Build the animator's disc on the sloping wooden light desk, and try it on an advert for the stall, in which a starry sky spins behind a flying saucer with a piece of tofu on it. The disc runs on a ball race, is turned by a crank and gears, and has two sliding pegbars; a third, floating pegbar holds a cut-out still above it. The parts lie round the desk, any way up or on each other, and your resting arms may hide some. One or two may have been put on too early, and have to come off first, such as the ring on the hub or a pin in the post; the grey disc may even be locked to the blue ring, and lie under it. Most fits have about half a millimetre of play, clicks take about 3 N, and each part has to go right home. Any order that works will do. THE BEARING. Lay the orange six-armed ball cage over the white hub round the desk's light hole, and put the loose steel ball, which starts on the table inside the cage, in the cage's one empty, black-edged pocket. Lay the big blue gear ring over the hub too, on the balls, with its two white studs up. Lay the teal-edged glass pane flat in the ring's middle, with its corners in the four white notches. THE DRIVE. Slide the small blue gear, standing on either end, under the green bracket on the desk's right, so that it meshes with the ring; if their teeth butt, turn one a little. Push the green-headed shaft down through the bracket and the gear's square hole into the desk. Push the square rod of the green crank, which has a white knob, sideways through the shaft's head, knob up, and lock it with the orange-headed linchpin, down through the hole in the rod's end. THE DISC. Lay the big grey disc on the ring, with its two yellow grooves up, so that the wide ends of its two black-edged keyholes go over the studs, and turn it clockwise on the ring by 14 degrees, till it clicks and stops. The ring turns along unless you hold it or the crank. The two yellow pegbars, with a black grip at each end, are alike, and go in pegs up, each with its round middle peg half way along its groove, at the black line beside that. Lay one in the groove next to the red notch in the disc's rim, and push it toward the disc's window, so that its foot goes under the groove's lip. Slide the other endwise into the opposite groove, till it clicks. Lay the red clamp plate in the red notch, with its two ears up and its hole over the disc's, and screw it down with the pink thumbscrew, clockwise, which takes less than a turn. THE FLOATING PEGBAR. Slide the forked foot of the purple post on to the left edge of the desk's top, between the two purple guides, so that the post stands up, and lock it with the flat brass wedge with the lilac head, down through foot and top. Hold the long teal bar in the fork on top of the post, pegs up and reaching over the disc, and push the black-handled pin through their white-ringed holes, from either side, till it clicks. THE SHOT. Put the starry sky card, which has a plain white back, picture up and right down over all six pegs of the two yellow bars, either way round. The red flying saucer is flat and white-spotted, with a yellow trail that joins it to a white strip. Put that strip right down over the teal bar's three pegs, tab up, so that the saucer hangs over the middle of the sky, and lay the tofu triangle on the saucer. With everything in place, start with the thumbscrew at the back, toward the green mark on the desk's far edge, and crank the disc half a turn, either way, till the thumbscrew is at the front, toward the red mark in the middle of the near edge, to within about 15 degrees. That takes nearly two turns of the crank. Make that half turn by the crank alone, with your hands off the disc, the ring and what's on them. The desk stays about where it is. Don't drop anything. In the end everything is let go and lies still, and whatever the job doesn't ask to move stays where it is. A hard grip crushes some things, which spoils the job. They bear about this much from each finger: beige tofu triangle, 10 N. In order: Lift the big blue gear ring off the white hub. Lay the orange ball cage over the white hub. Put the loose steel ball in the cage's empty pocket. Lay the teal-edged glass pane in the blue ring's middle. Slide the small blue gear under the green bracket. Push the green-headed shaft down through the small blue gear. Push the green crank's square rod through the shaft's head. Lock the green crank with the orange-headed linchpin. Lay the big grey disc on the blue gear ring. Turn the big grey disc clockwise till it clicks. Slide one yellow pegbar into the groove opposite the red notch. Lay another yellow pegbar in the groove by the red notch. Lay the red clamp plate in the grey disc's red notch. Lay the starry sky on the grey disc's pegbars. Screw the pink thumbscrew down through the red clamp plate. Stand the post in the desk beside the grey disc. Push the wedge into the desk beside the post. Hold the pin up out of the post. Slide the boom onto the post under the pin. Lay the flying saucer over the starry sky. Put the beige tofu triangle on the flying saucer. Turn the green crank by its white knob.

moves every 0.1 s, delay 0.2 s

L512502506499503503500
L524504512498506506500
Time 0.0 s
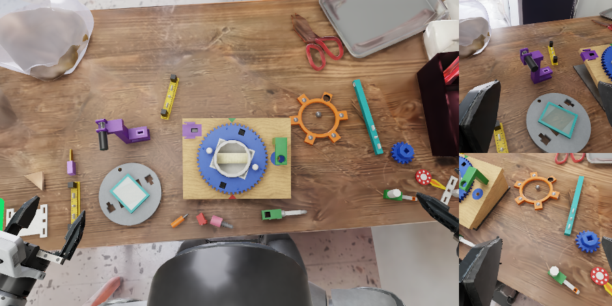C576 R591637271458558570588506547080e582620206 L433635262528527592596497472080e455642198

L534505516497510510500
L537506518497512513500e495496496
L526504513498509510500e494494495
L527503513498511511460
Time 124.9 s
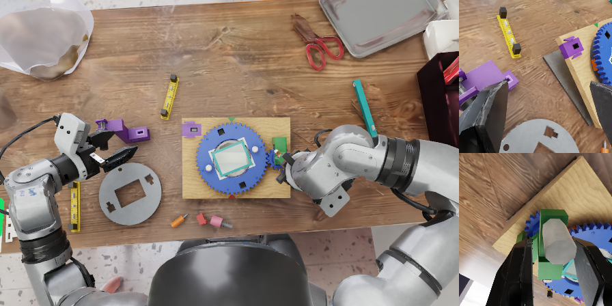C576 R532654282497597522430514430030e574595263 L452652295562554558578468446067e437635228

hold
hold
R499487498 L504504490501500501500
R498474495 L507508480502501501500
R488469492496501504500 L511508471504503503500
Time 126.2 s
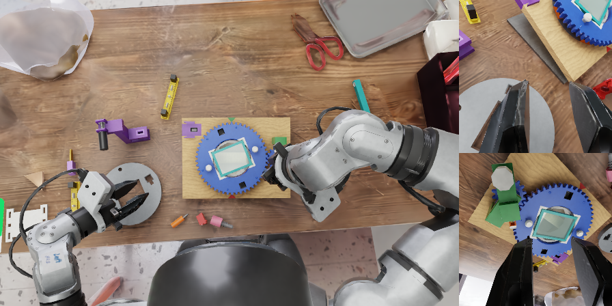C576 R519638277477597511426490434030e571588263 L461661269564554554572481434032e446638201

R471485494491506514500 L515514469508510508500
R470483494489507516500e496508505 L517518469508511507500
R476486496491506513500e497508504 L514515476506508505500
R476483497491507514500 L514519483504507504500
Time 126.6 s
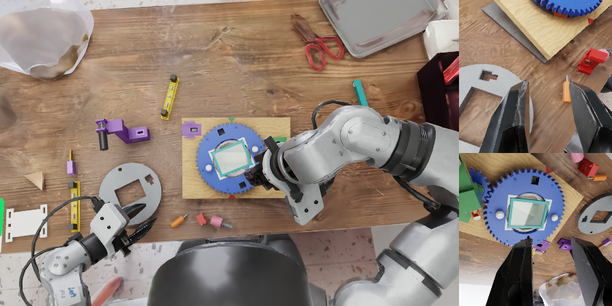C576 R510634275463593503424471441030e570589264 L465666258564555553566494426032e453636191

R473480497490508516500 L516525487503506503500
R470477496487509518500 L516527492501504502500
R471476497486509518500 L514524496
R473475499485510518500 L509514498
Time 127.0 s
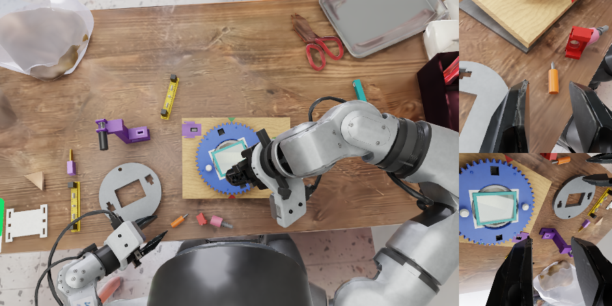C576 R502629274448585496426453452030e569591265 L470673254565556552561502421032e457635188

R475474501485510518500 L506507496
R477473503485511518500 L504503496
R478473504485511518500 L504502496
R480473505485511518500 L504502496
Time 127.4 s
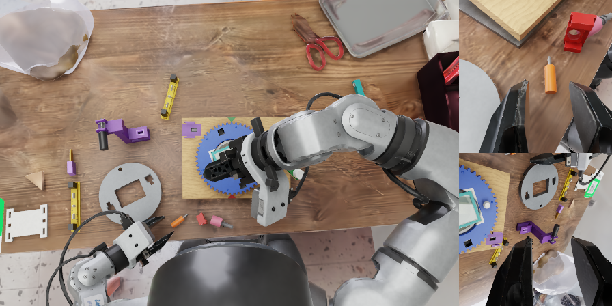C576 R494621274431572490433432470030e569592266 L471676255565556551560502420032e458637189

R482472506485511518500e500510502 L504502496
R485472509485511517500e500511501 L503501497
R487471511486511517500 L501501498
R490471512486511517500
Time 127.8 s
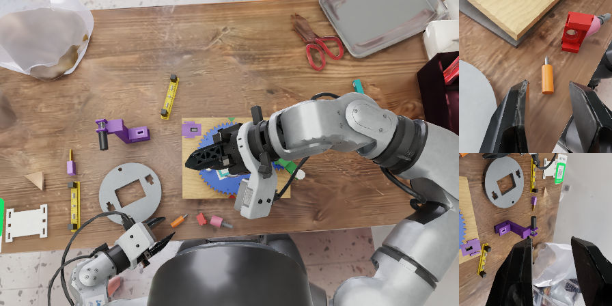C576 R488614276418556489445417492030e569595266 L472677254566556551560501420032e458636188

R492473513485511517500
R495474515485512516500
R497475517485512516500
R500476518485512516500
